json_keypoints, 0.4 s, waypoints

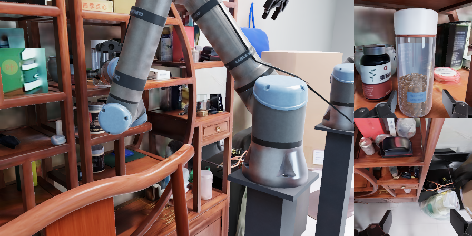R 374 -375 415, 49 -2 -87, -3 -100 1, 88. L 644 325 202, 89 -43 -12, -44 -90 0, 73. Camera -292 985 311, 65 -73 -23, -75 -67 0
{"right": {"points": [314.8, -372.1, 519.4, 375.1, -321.2, 414.2, 372.4, -428.8, 415.7]}, "left": {"points": [536.5, 376.9, 216.8, 623.4, 283.1, 201.8, 664.0, 367.1, 202.0]}}

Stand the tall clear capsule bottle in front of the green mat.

{"left": {"points": [580.3, 374.0, 216.0, 664.2, 277.7, 201.0, 707.3, 359.8, 201.2]}}
